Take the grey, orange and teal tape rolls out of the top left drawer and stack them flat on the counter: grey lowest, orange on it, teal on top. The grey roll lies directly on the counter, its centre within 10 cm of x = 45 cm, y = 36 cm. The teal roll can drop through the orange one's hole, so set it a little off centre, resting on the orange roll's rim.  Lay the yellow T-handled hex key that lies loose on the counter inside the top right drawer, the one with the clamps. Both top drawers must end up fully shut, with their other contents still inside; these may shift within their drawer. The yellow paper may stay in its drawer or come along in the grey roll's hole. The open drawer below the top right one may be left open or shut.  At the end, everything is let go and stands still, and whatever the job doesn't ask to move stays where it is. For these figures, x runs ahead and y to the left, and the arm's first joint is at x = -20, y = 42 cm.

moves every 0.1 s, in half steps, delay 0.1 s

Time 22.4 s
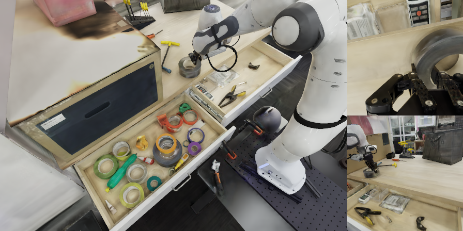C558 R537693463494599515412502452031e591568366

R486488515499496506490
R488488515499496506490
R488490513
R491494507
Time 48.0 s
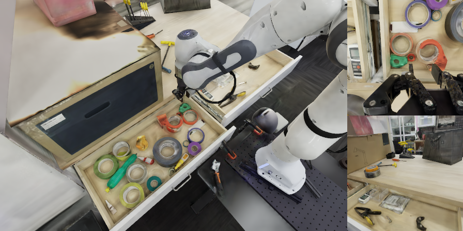C558 R515686390503600498424501435040e597555338

R468524414
R465528416
R463532415
R461534415496504500500
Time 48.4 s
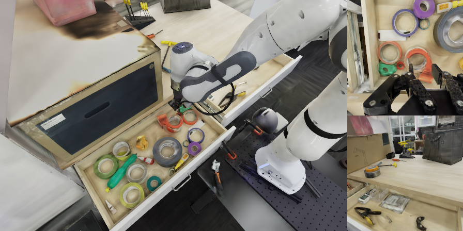C558 R511689377504600497424501435040e596555337

R461536415494504497500
R459536415494504497500
R459538417494502497500
R457538417
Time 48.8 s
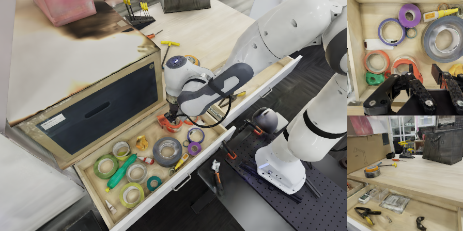C558 R507694364505600496424501435040e592556336

R455538416
R455536418496504498500
R455536418
R451536420
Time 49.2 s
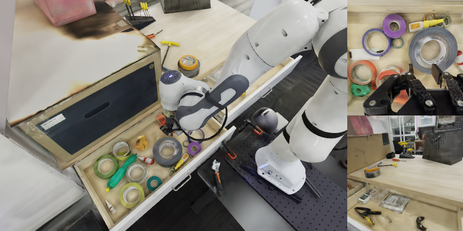C558 R503699350505600494424500435040e587558336

R451536422498502498500
R449538422496500496500
R449538420
R447538421
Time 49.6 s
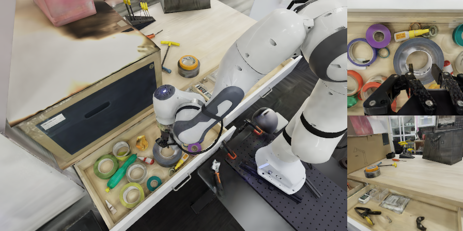C558 R499704338506600492424500436040e582560336

R447540419496502498500
R447542417
R449542420496502496500
R449542420
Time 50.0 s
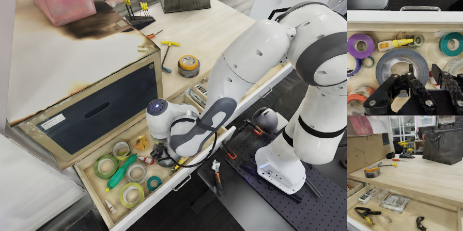C558 R494709325507599491424499435040e575564336

R447544417
R447544419498502496500
R453554432
R458562445
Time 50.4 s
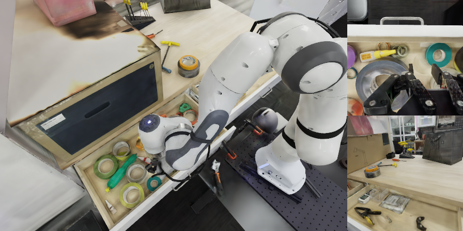C558 R489714312508599489424499435040e568569335

R466570466
R472570483
R474562495
R476554499
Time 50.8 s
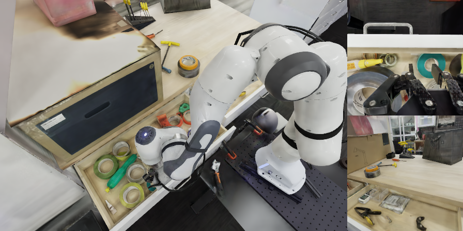C558 R487722306509599488423499436040e561574334

R478546501
R480538502
R482534502
R482530502
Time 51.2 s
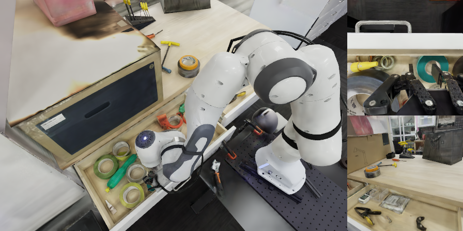C558 R486727305509599487423499436040e557578335

R484530502
R484530502
R484530502
R483524504
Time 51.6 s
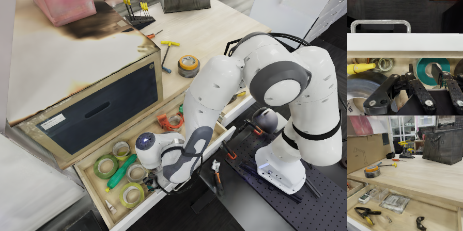C558 R486730304509599487423499436040e556580335

R483520504
R483514506
R485512506
R485512506
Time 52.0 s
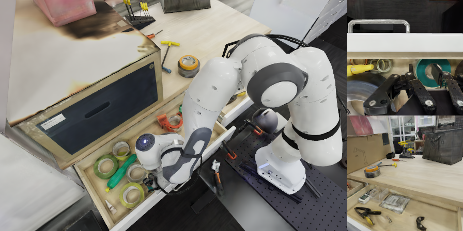C558 R486731304509599487423499436040e555581335

R487512507
R489512505
R492508503
R496504502
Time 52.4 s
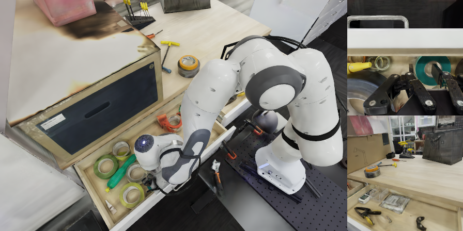C558 R484732305509599489423500436040e554582334

hold
hold
R504498502
R506498503
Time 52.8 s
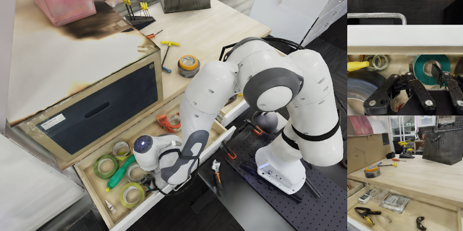C558 R483733305508599489423500436040e553583334

R506498501
R504496500
R504496500
R502496500
R502496500
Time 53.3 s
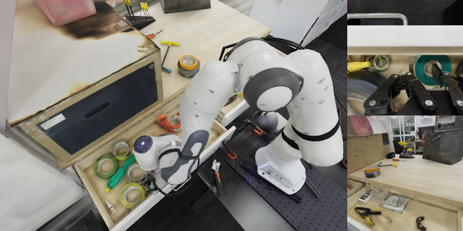C558 R484733305509599489423500436040e553583334

R502496500
R500496500
R500496500
R500496500
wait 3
R502504500
R502512500
R502518500
R502526500
R502532500
R502538500
R500534498
R496528498
R492524497
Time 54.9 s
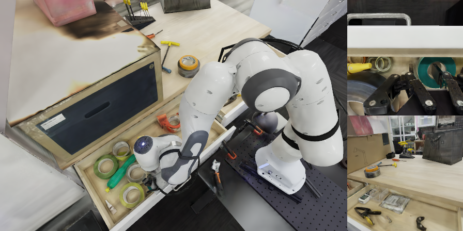C558 R485735305511599490423502436040e552584334

R491522495
R491522495
R491520495
R492514497
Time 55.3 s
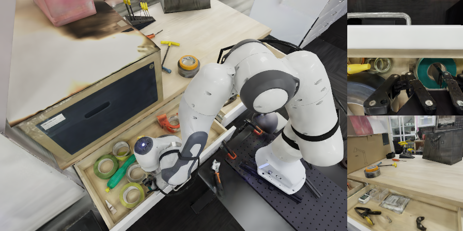C558 R485736305510599490423501436040e552584334

R494506499
R496500502500500502460
R498496502500500500460
R500496502500500500463
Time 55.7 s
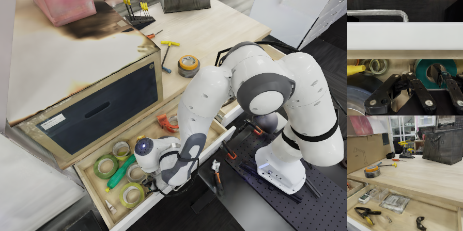C558 R484738305509599489423500436032e551586333

R504498502500500498473
R506498501500500498475
R506498501500500498475
R506498501500500498475
R506498501
R506498501
R506498501
R506498501
R506488503
R504478504
R503468506
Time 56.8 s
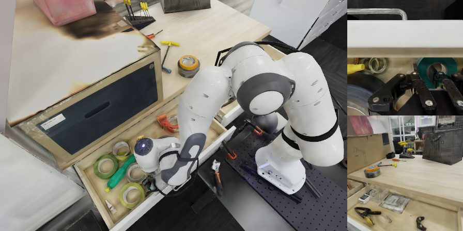C558 R484738305509599489423500436025e551586333

R501458508
R502416514
R506376519
R518352536
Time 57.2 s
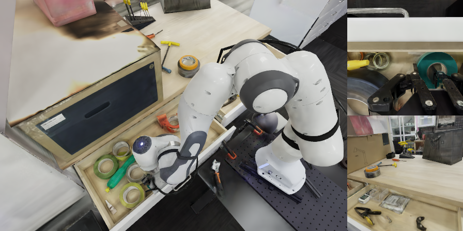C558 R483734307510599490423502436025e553583334

R532340552
R547368568
R556400577
R558430573
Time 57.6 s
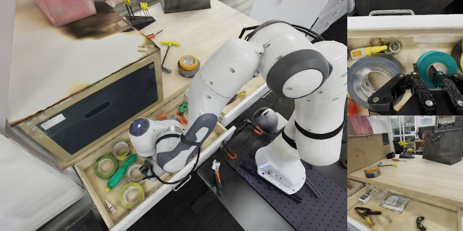C558 R484714315510599491422502437025e564572336

R558448571496496502490
R554456571496496502490
R553456568496496502490
R550454570496496504490
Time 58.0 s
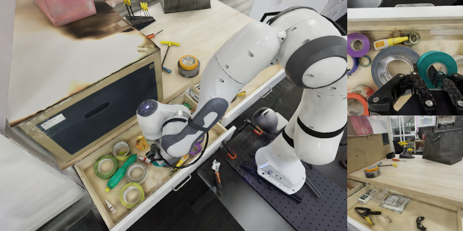C558 R491708327510599491422502437025e573566337

R550452572496496504490
R548452572
R548452574
R548452574
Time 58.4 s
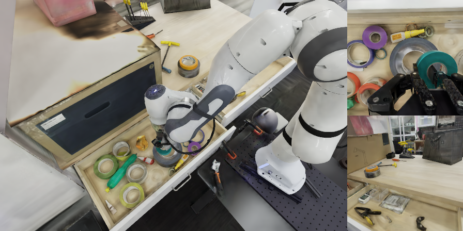C558 R497703340510599490422502437025e579562338

R546454574
R548454576
R548454576
R546454574
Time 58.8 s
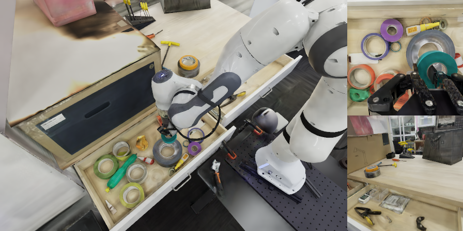C558 R503699352511599490422502437025e586559338

R546454576
R544456575
R542456573
R542458573
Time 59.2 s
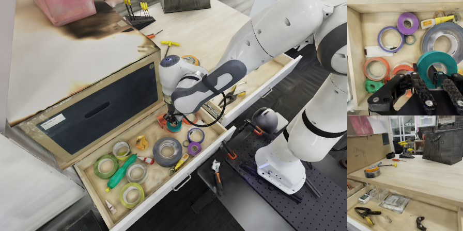C558 R509694365511599490422502437025e591557338

R542458573
R540458573
R536458575498498504490
R533458578498498504490
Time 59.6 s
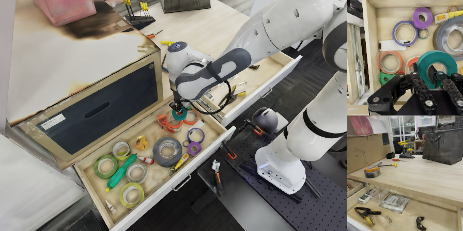C558 R515689377511599490422502437025e594556338

R527458578497496506490
R525460583497496506490
R522462587498496504490
R520464587498496504490
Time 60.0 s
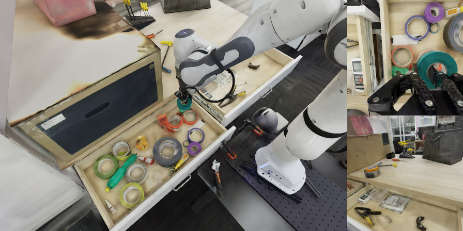C558 R521685389510599489422502438025e597555339

R518468591498494504490
R515472594500494502490
R511478596500494502490
R509484600500494502490
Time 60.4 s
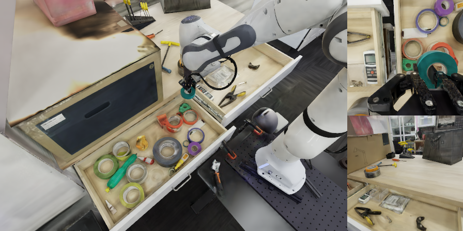C558 R525680401510599489421501438025e598556341

R507488601498494502490
R504490603498494502490
R504490605498494502490
R502492607498494500490
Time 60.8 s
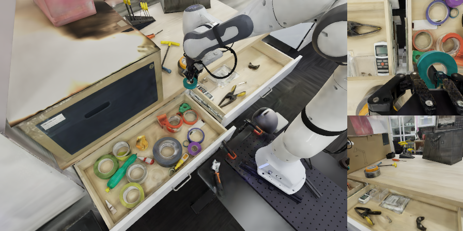C558 R528678415509599489421501438025e597557346

R502490609498494500490
R498494586498494502490
R498494588498492502490
R499492593498492502490
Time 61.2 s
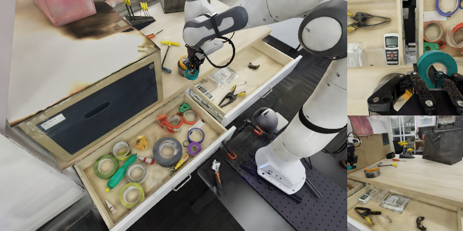C558 R531677428509599489421501438025e595560352

R501490599498494502490
R504490607500494502490
R503492611500494502490
R503492613500494502490
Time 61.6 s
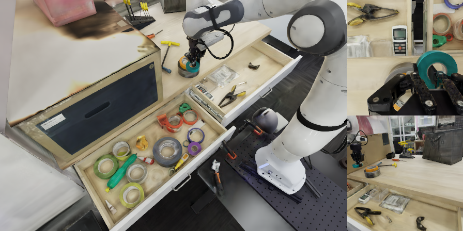C558 R533675440509599489421501438025e593563358

R500494591498494502490
R498496588498494502490
R498498586498492502490
R498498584500492502490
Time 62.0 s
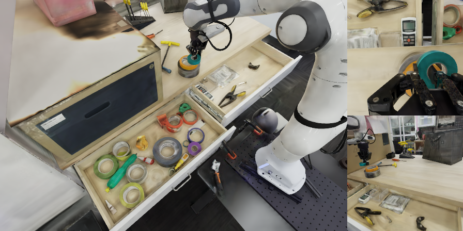C558 R535674452509599489421501438025e591568365

R497500578500494502490
R495512562500494502490
R493520547500494502490
R492526535500494502490
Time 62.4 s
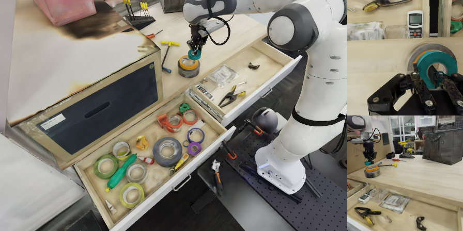C558 R536674460509599489421500438025e590572370

R493524529500494502490
R493520527500492502490
R495516528502492502490
R495516528502494502490
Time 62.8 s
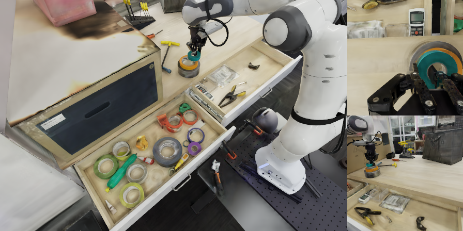C558 R536678462510599488421500438025e589574373

R495518528502494502490
R493514525502494504490
R491510523502494504490
R491504523504494504490
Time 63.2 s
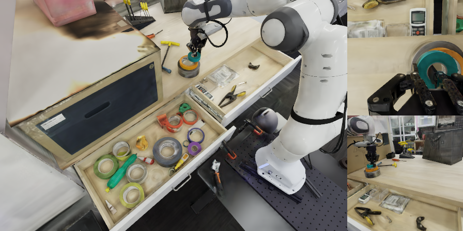C558 R536680463511599487421501438025e588575374

R491502523504494504490
R492500521504494504490
R492500521504494504490
R492502519504494504490
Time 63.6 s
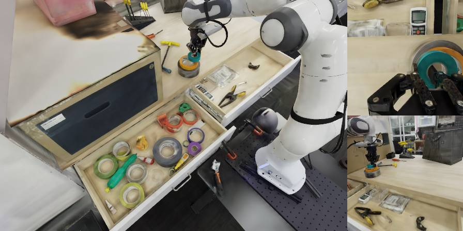C558 R536680463511599488422501438025e588576374

R492504515
R495504507
R496502504
hold
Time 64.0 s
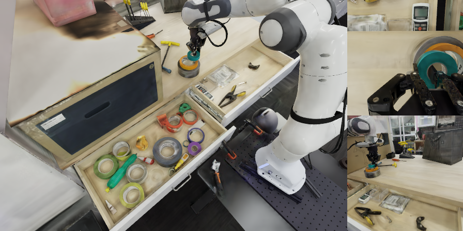C558 R536680466510599489423500436025e588577375

hold
R498498496
R498500496
R498500496
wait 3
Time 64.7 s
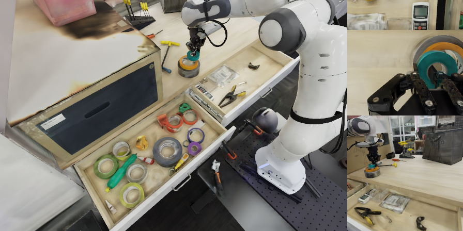C558 R535680466509599489424500436025e588577375

hold
R500504498
R500508500
R498512500
R498514502
R498516502
R496518502
R498514502
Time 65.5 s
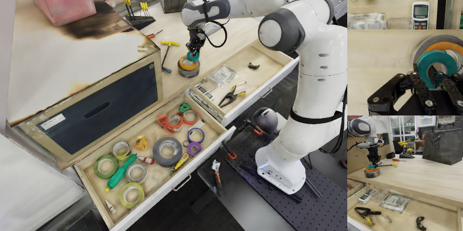C558 R535682466509599489424500436025e587577376

R498508502
R498504502
hold
hold
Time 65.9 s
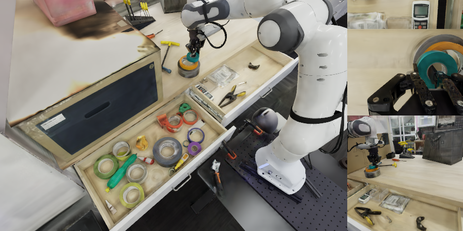C558 R535683466509599489424500436025e587578376

hold
R498502502500502500514
R498502502500502500514
R498502502500502500514
R498502502500502500507
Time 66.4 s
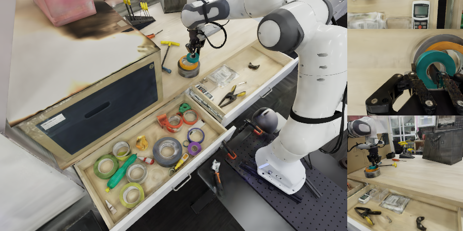C558 R535683466509599489424500436035e587578376

hold
hold
hold
hold
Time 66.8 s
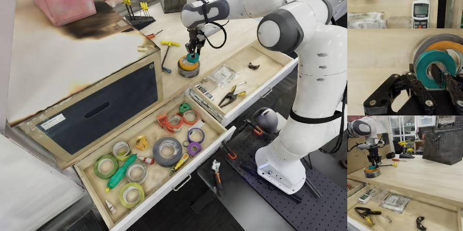C558 R535683466509599489423500436039e587578376

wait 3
R502488496
R503478494
R505468493
R507460489
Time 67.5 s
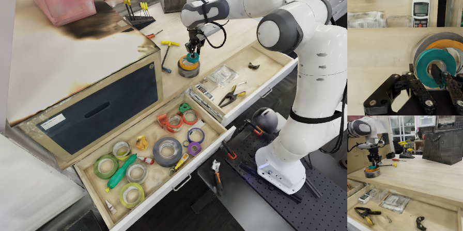C558 R534683467509599490423500436039e587578376

R508442487
R508424487
R494420497500510502495
R479426510503520506495
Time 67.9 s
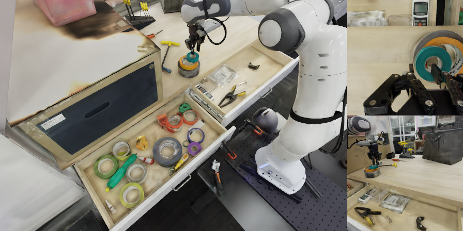C558 R534677468508599491423501437038e588577375

R465454520507530513500
R457480525508538515500
R452500535512542517500
R449512542514544518500
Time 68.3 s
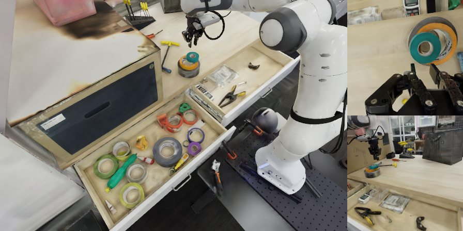C558 R528669473500600495414498449033e588577375

R446520548516544518500
R444522548516544518500
R444520550516544518500
R446518550516546518500
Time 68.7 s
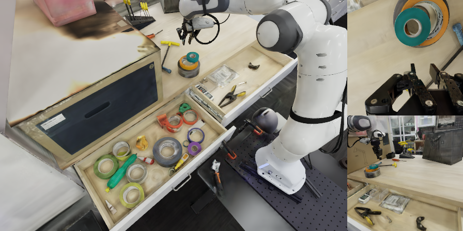C558 R520672480490599504405492470033e586579376

R446516552518546518500
R447516554518546518500
R445516554518544518500
R445518554516544518500
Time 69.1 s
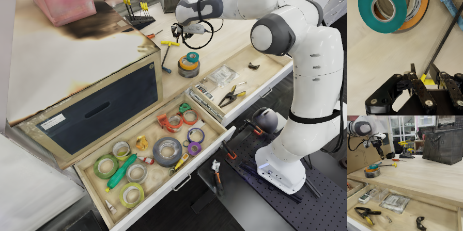C558 R511674487482597517402483492033e583582378

R449526555516540516500
R452534553515536514500
R458544548511526509500
R465552542507518505500
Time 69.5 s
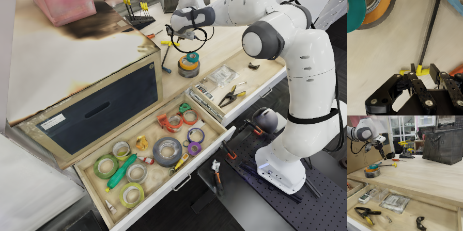C558 R503678494478594528404474511033e579587379

R472552537506510503500
R478548534504506500500
R483540528
R485532524
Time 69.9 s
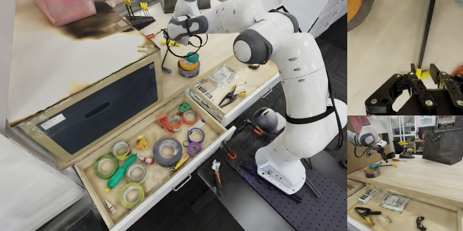C558 R499687498478593530405472516033e575595382

R488524521
R490518517
R492512513
R494510513
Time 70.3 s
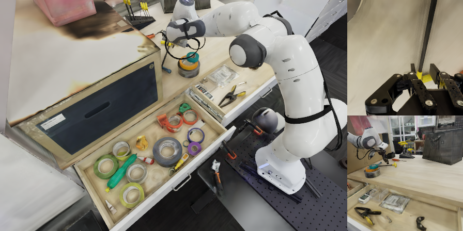C558 R498691499478593530405472517033e573600384

R495510511
R495512511
R495514511
R495510509
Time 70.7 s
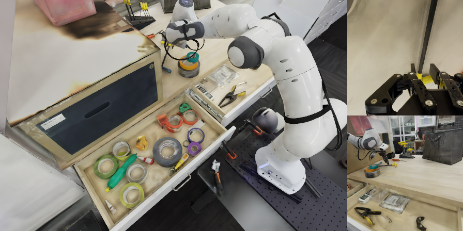C558 R497693500478593531405472517033e573602385

R497506508
R499500508
R499498506
R499496506
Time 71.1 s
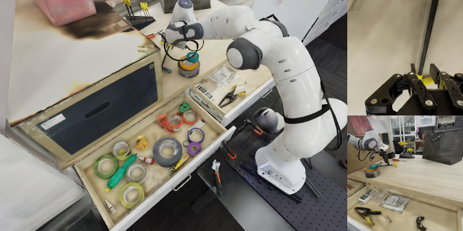C558 R496694501478593531405472517033e572603385

R502498504
hold
hold
hold
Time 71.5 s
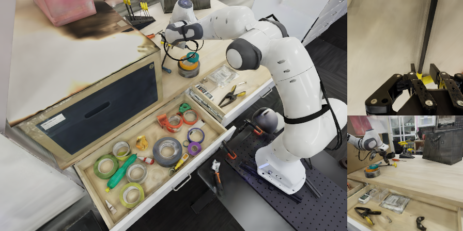C558 R496694501478592531405472517033e572603385

hold
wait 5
R498508504
R493516507
R491524509
